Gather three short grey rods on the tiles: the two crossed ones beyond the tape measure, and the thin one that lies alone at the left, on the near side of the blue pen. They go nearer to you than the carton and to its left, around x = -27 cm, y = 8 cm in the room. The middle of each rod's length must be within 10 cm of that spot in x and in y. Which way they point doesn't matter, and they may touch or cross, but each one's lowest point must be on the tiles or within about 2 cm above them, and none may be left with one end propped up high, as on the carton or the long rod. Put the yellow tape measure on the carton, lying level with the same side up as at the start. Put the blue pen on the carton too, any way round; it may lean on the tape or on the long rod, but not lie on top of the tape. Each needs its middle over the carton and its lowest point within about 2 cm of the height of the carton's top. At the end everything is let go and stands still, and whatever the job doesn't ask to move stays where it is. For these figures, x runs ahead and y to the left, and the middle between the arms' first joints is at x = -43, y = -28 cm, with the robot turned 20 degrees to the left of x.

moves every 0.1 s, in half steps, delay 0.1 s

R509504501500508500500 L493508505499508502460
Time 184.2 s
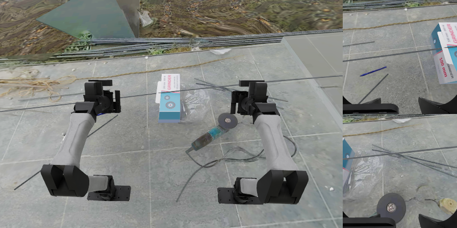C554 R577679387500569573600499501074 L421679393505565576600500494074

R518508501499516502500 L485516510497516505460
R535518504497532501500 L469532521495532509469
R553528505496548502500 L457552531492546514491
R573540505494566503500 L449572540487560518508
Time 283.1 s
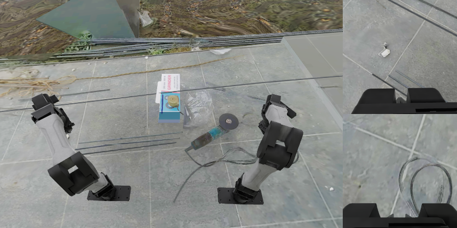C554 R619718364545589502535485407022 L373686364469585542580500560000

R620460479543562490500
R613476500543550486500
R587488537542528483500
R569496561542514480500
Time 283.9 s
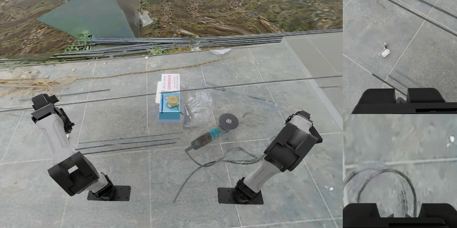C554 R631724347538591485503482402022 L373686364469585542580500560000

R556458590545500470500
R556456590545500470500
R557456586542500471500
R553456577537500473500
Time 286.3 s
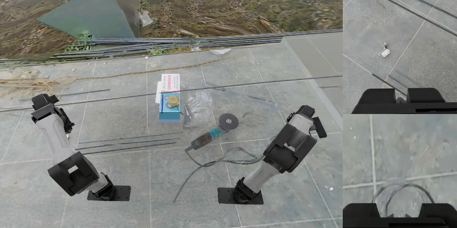C554 R639721359549587502501502400022 L373686364469585542580500560000

R509552496500506500500
R507550492500508500500
R503544490498508499500
R501540494498506499500
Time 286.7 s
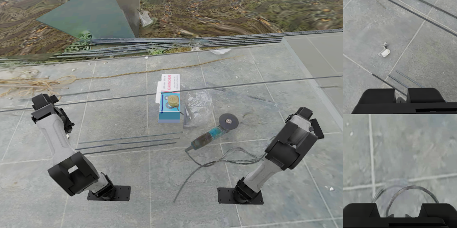C554 R640726360549587502501502400022 L373686364469585542580500560000

R501534491498506499500
R502532489497508501500
R501528494497508501500
R502524501497508501500
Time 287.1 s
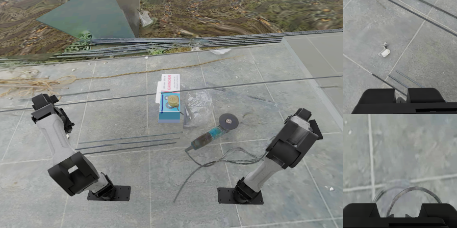C554 R640728360549587503501502400022 L373686364469585542580500560000

R504518514497506501500
R507510525
R511502534499506497500
R508502535501506498500
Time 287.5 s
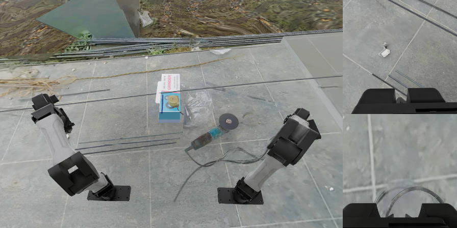C554 R641730364549587503501503400022 L373686364469585542580500560000

R505504528498506499500
R504506521496508500500
R501508514495508501500
R499508509495508501500
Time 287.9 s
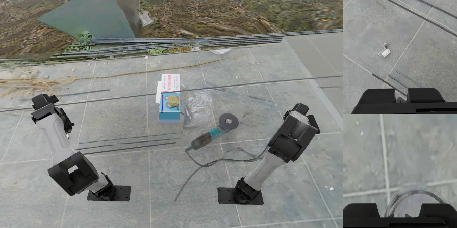C554 R643730371550587505501505400022 L373686364469585542580500560000

R494510494492506502500
R494510487492506502500
R492496477492506502500
R489484471492506502500
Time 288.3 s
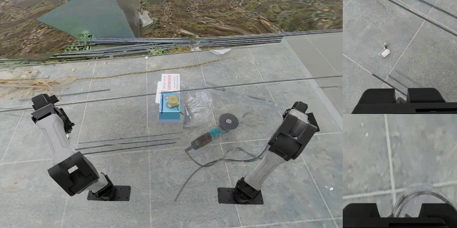C554 R643730372550587505501505400022 L373686364469585542580500560000

R473452487493504500500
R458420506494502499500
R430408541497498494500
R412408565502496489500
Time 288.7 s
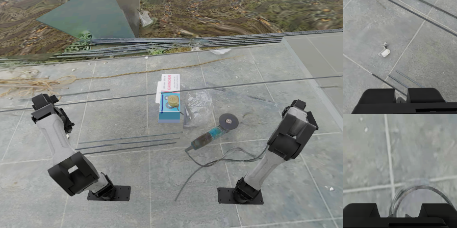C554 R638724375549587503503502400022 L373686364469585542580500560000

R397430570500496488500
R397450563498500492500
R403462557496502491500
R407472557494504490500
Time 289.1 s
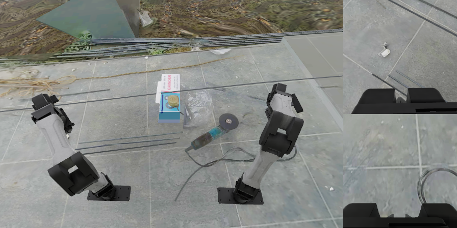C554 R620713392553584513513507401022 L373686364469585542580500560000

R405492556492502491500
R402500554491502492500
R404502551492502491500
R406498552494502490500
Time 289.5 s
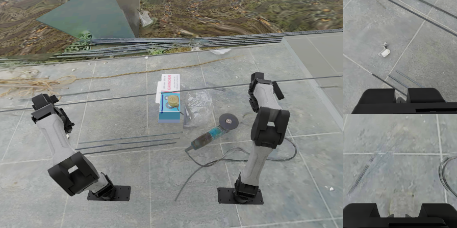C554 R602710407555582518519508402022 L373686364469585542580500560000

R405496549495500488500
R403498548495500488500
R400502541494500487500
R397506535494500487500
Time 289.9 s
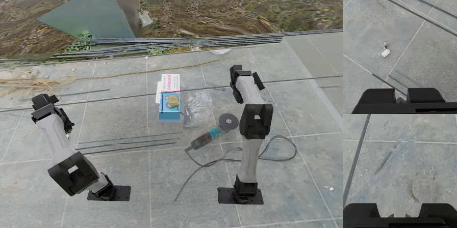C554 R584708421556579525526512404022 L373686364469585542580500560000

R394510504493498484500
R392512475491498483500
R418520439489502482500
R440526428493504484500
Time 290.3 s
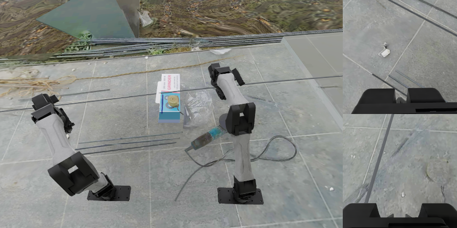C554 R565708425558576529532512406022 L373686364469585542580500560000

R472544428492508486500
R488536445499508490500
R497510477510508494500
R497498498518508497500
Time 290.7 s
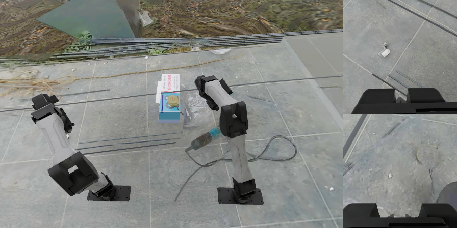C554 R557720412562576520533497406022 L373686364469585542580500560000

R495490509520506498500
R495492509519504499500
R499486506514504499500
R503480506514504499500
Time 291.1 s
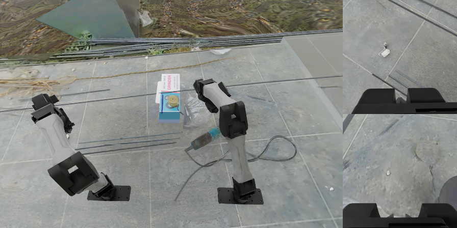C554 R556723412563575521532500405022 L373686364469585542580500560000

R505474507514504499500
R506474506513504498500
R505474503511504497500
R506474501511504497500
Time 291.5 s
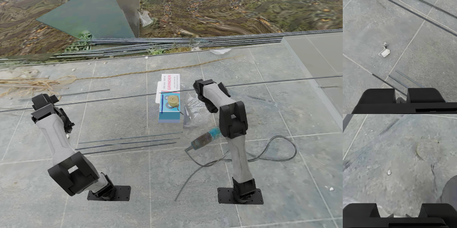C554 R556723413563574523532502405022 L373686364469585542580500560000

R506476501508502498500
R503482499507502500500
R502492501
hold
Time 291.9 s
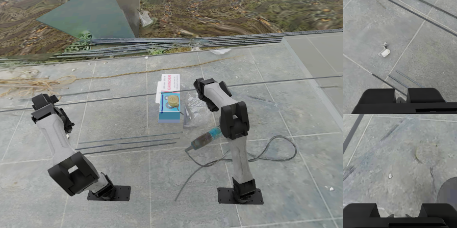C554 R556719413564573525530507405022 L373686364469585542580500560000

R498508499
R498508499
R498506499
R498506499
R501506498
R501506498
R501506498
R501506498
R501512498497500501478
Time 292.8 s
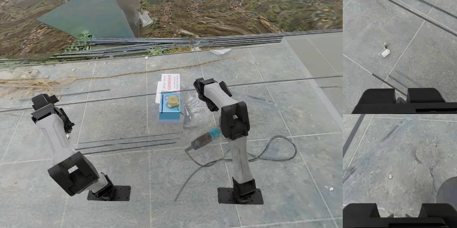C554 R556719413564573525530507405022 L373686364469585542580500560000

R501518498497500501478
R502528497497500501491
R503534495
R502536497
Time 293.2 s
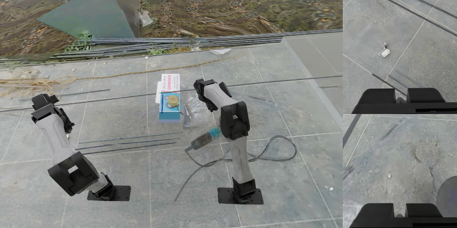C554 R557722412564573525530506405000 L373686364469585542580500560000

R502532501500500504500
R500526504
R499524506
R500522504
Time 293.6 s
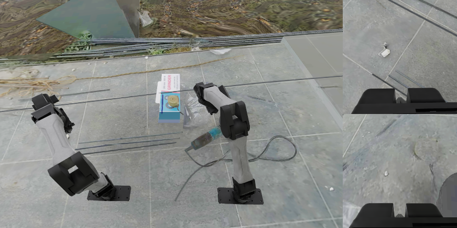C554 R557726412564573525530506405000 L373686364469585542580500560000

R500522504
R501522503
R502522501
R502522501
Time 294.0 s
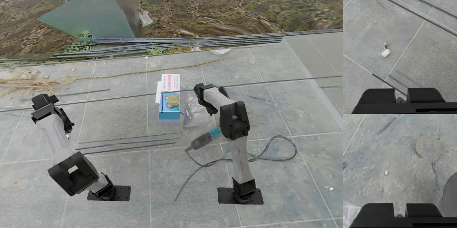C554 R556728413564573526530507405000 L373686364469585542580500560000

R501522498
R497518505498498503500
R494518510498496503500
R490516517500492504500
